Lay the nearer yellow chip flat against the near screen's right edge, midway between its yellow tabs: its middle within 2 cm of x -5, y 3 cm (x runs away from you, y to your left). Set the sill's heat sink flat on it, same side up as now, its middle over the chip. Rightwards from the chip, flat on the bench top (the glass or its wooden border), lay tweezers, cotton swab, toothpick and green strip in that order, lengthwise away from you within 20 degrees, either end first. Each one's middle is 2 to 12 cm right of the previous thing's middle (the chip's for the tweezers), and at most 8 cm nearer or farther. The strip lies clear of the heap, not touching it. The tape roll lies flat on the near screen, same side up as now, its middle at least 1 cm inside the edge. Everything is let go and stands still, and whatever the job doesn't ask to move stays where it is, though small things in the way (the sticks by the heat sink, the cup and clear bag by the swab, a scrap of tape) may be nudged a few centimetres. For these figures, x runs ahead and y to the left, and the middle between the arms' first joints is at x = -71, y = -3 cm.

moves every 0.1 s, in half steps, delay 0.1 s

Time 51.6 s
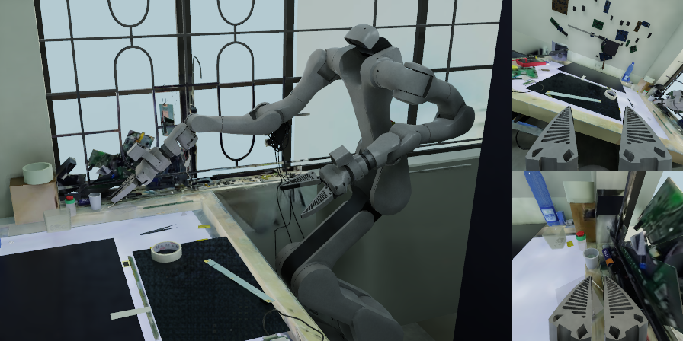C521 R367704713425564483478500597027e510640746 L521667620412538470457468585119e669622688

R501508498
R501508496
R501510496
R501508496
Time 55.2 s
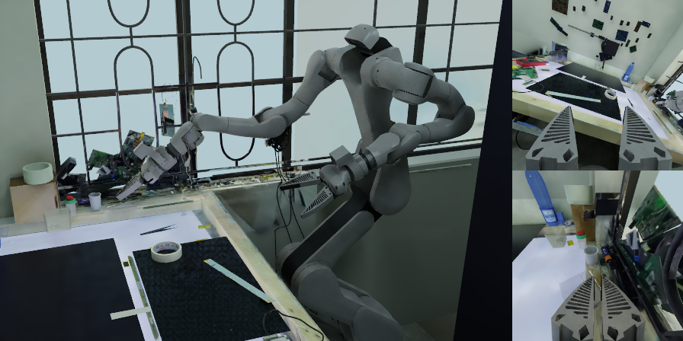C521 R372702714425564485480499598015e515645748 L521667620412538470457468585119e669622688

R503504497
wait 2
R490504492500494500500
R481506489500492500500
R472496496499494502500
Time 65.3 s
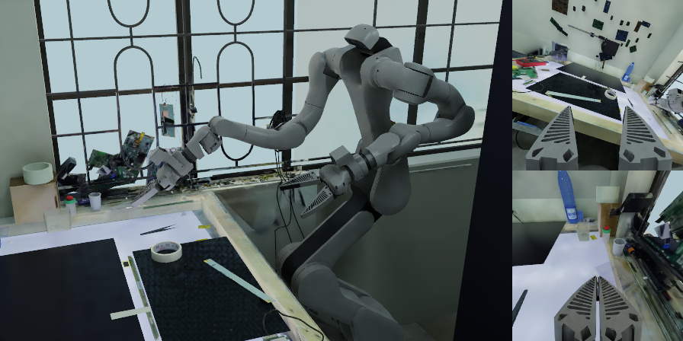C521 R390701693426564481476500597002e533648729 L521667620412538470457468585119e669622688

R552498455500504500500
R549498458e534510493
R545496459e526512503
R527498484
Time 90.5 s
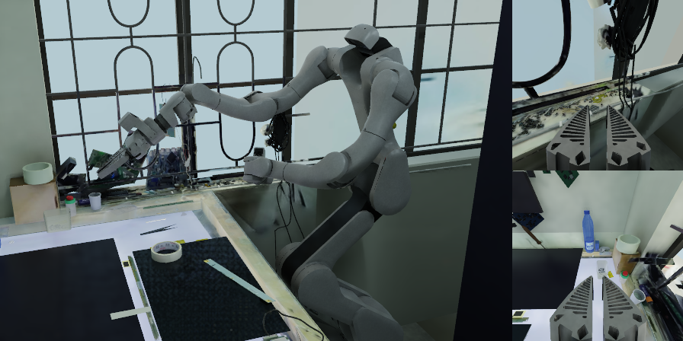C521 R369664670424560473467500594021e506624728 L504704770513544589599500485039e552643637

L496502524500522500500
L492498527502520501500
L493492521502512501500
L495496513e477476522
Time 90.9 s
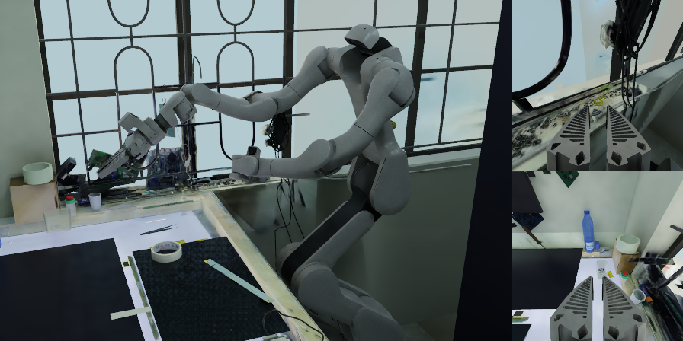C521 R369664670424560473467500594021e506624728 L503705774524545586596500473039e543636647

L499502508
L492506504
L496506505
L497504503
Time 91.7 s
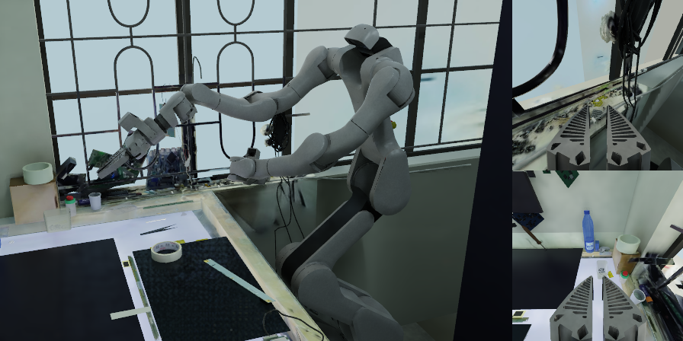C521 R369664670424560473467500594021e506624728 L504707775526544586596500471040e540633652

L489506494
L492506497
L495506496
L495506496
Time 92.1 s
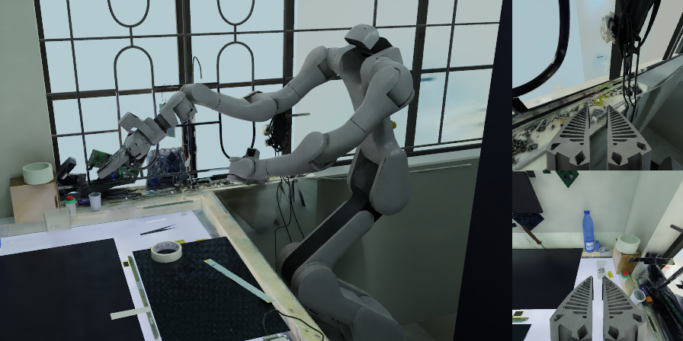C521 R369664670424560473467500594021e506624728 L504707775526544586596501471041e539632652

L495506496
L495506496
L495506496
L495504496498498499495
L495502496498496499495
L494504498500496500493
L500504500500500500493
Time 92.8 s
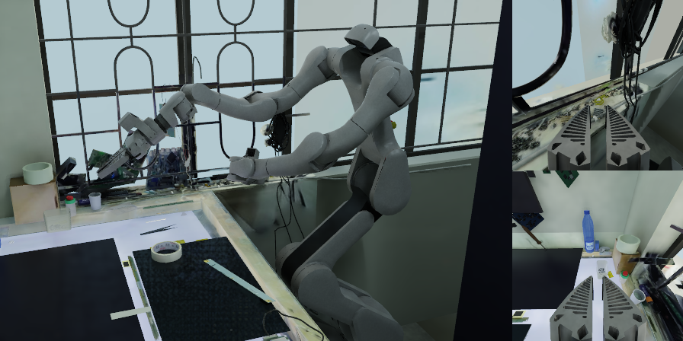C521 R369664670424560473467500594021e506624728 L503707775525544586596500472036e539632651

L500502500501500498493
L497502501500498500493
L498502499500498500493
L500502500501500498493
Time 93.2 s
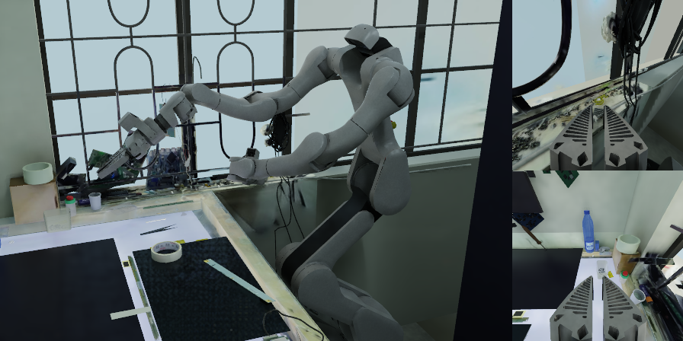C521 R369664670424560473467500594021e506624728 L503707774525544586596501472024e539632651

L500502500499500497493
L500500500498498499493
L500500500500498500495
L501502498500500500507e497496501
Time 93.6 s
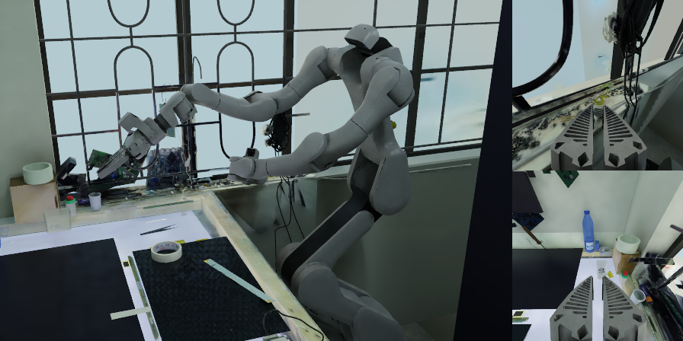C521 R369664670424560473467500594021e506624728 L503707774525544586596500472021e539632651

L502492501
L502484501
L493472483
L487466466
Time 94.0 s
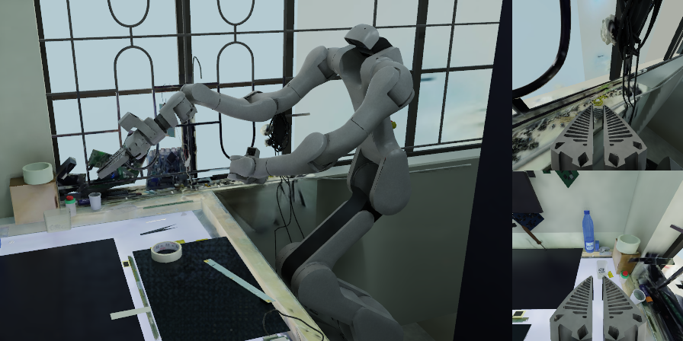C521 R369664670424560473467500594021e506624728 L504706774526544586596500472021e539631649

L489476473
L497490490
L500492500
L501492503
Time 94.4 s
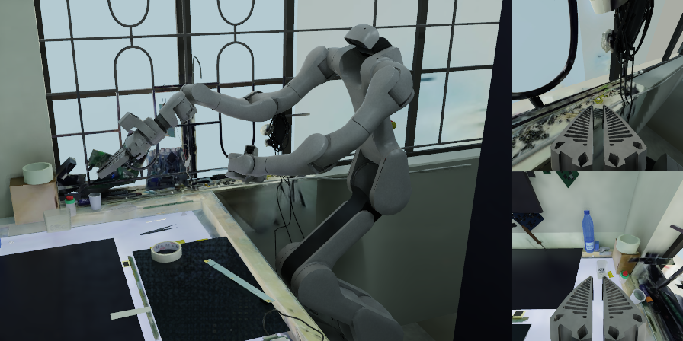C521 R369664670424560473467500594021e506624728 L502703770525545586596500472021e539631645

L501492503
L499492502
L500494500
L500496500
hold
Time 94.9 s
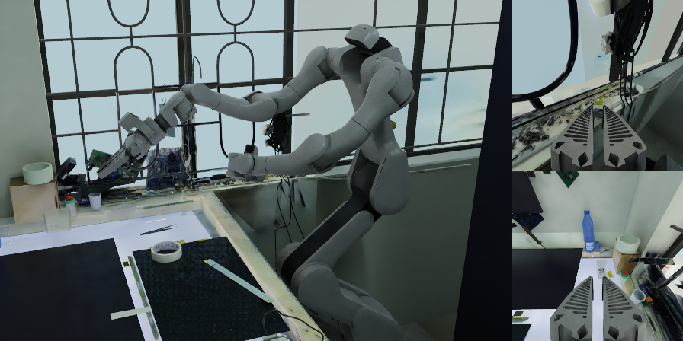C521 R369664670424560473467500594021e506624728 L502702770525544586596500472021e539631644

hold
hold
L491492471
L482484445
L476484430
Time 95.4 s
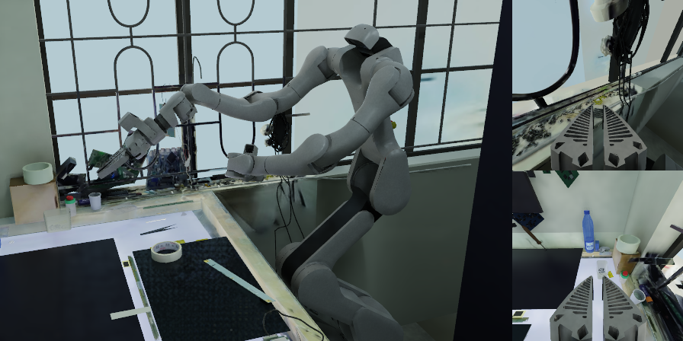C521 R369664670424560473467500594021e506624728 L501701767525544586596500472021e540630642

L488492457
L484494456499490502500
L478488443502480501500e530498415
L483498453500482500500e524494434
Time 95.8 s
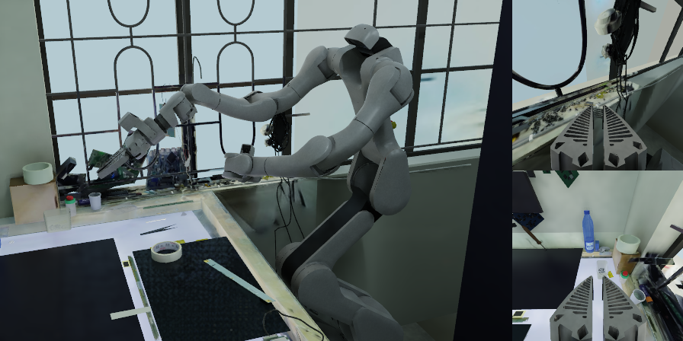C521 R369664670424560473467500594021e506624728 L497698757521543588597500476021e542629633

L481504451497478501500
L473496446500468500500
L473500433499462497500
L477504432499462497500
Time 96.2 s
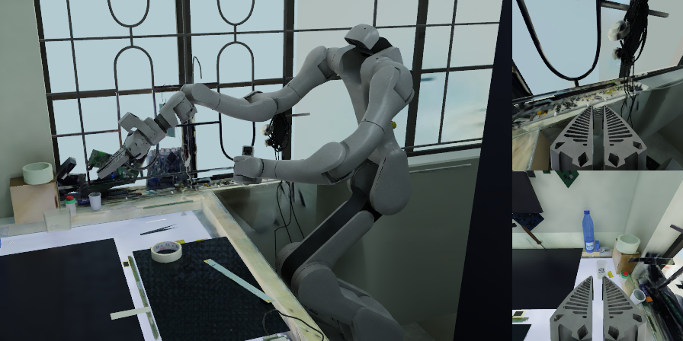C521 R369664670424560473467500594021e506624728 L491696747504543590600501496021e550630618

L479504435498462499500
L479504435499462497500
L479504435499462497500
L478506437499462497500e579514464
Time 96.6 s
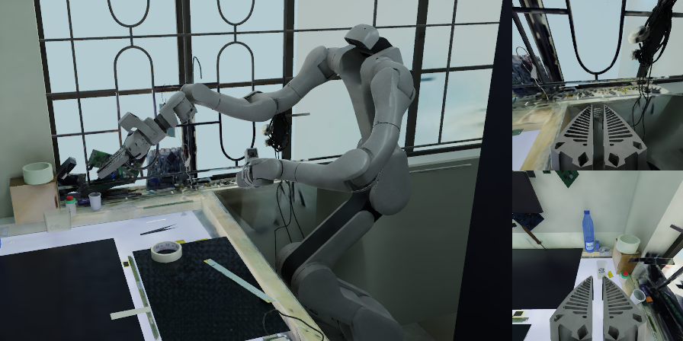C521 R369664670424560473467500594021e506624728 L484694734479543588597501523021e565631606

L480506438501462498500e576514472
L485510441501462496500
L482510438499466497500
L476508436499470497500
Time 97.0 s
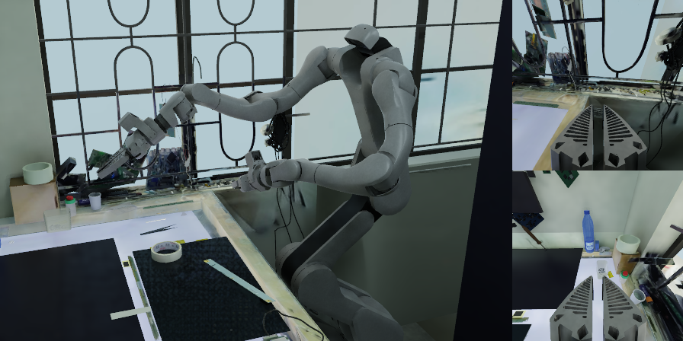C521 R369664670424560473467500594021e506624728 L478693721456543579587501549021e578632600

L480508448501478498500
L480510448500480500500
L472506441500476500500
L470504436500474500500
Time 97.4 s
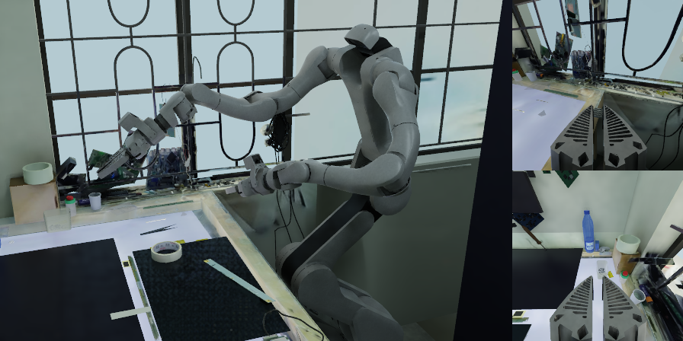C521 R369664670424560473467500594021e506624728 L472694709443543570577500563021e584632597

L486506463501486498500e523508502
L486510463501486498500e520510503
L477512451501480498500
L469512438501476498500
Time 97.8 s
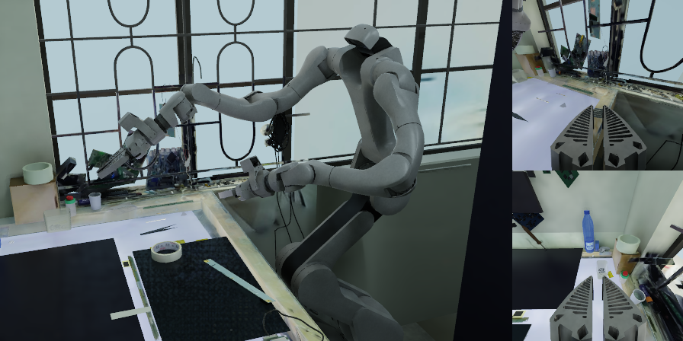C521 R369664670424560473467500594021e506624728 L466694699434543562568500573021e589632597

L482510462498486499500
L483510460498486499500
L472508443500480500500
L467510433500476500500
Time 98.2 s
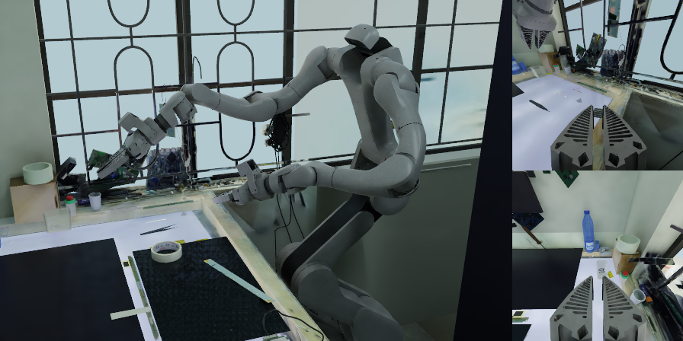C521 R369664670424560473467500594021e506624728 L461695689427543553559500581021e591633597

L482510462501484498500
L481506464501484498500e511516510
L472506448500480500500e512520513
L470514441500476500500
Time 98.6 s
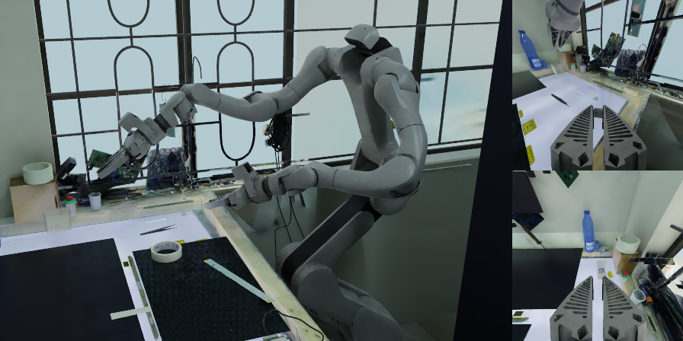C521 R369664670424560473467500594021e506624728 L455695679420543542547500588021e593634597

L484514462501486498500
L483508464501486498500
L473508446500478500500
L465510437500474500500
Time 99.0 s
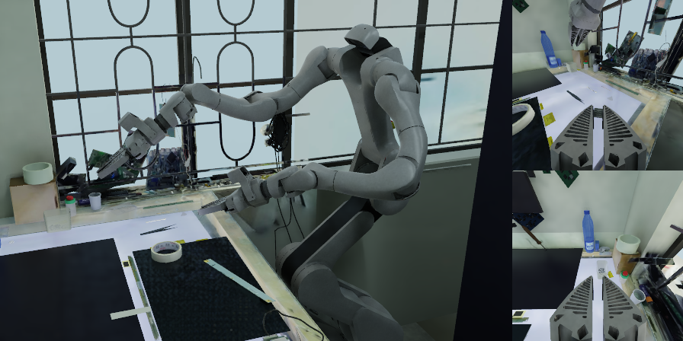C521 R369664670424560473467500594021e506624728 L450696669416543532535500594021e594636599

L481508465501486498500
L481506464501486498500
L472506443500480500500
L464506434500476500500
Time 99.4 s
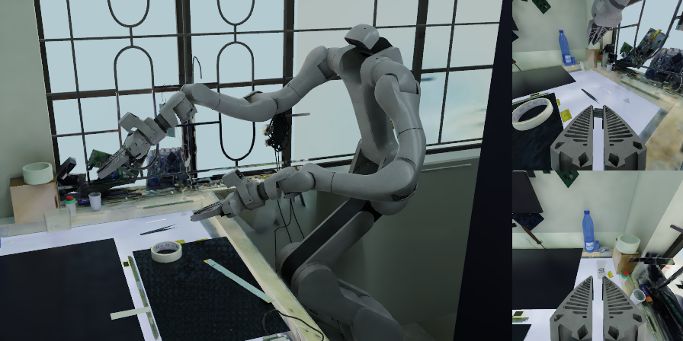C521 R369664670424560473467500594021e506624728 L445697659413544520523500597021e593638601

L477504462502484501500
L477502464500484500500e495520520
L473504452500480500500
L476510453500480500500
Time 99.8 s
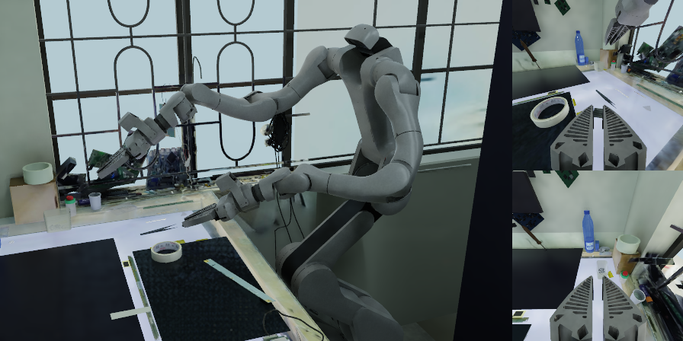C521 R369664670424560473467500594021e506624728 L439697649410544509510500600021e591641604

L481510464500484500500
L483512471500490500500
L485512478499492502500
L488512481499494502500
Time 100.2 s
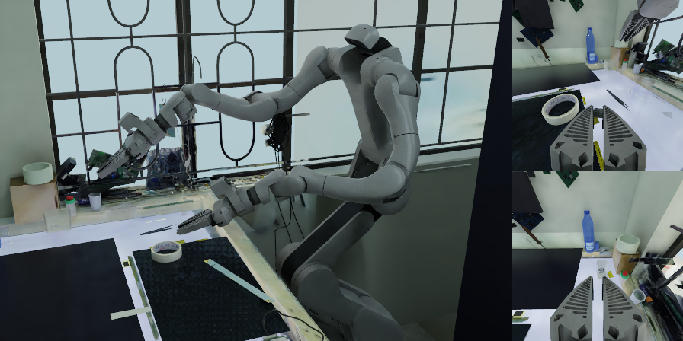C521 R369664670424560473467500594021e506624728 L436700642410544500500499600021e589644607

L491512488
L493510489497496501500
L497510497
L498510499
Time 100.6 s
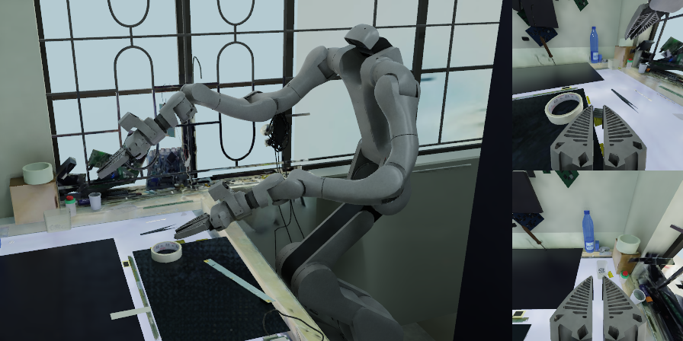C521 R369664670424560473467500594021e506624728 L434703639410544498497500600021e588645608

L498510499
L499512502
L499510502
L499506502500502500514
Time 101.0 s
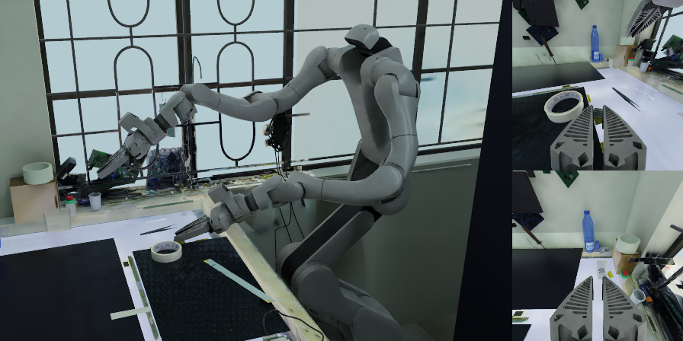C521 R369664670424560473467500594021e506624728 L434705639410544497496500600021e588645609

L501502503500502500514
L500502500500500500509
hold
hold
